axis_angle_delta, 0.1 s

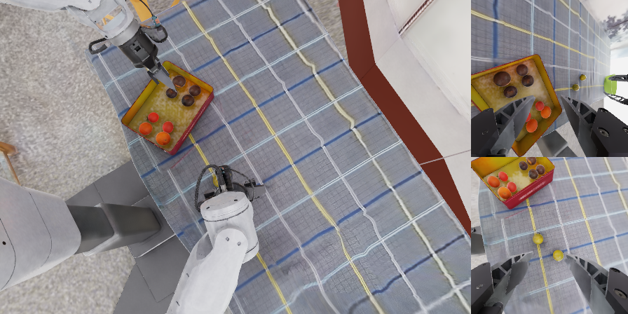R 386 -125 149, 18 31 -93, 95 -29 8, 61. L 385 201 147, 20 -55 -81, 0 -83 56, 47. Camera 360 -189 878, 10 17 -98, 86 -51 0

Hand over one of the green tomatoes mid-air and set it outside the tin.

right position: -0.7 1.8 -1.7; rotation: -0.57 0.28 0.77 9.6; gripper: 5.5
left position: 0.3 -0.8 1.4; rotation: -0.79 -0.20 -0.58 7.0; gripper: 4.8
